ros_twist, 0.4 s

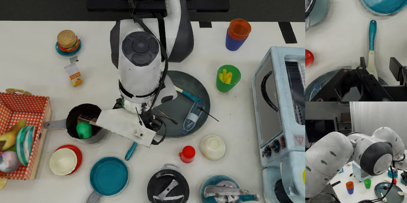R 757 -68 99, 10 -6 -99, -41 -91 2, 45. Camera 1029 -25 826, -45 0 -89, 0 100 0

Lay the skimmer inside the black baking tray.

twist: {linear: {x: 0.001, y: -0.002, z: -0.001}, angular: {x: 0.00, y: 0.00, z: 0.00}}
gripper: {position: 0.045}
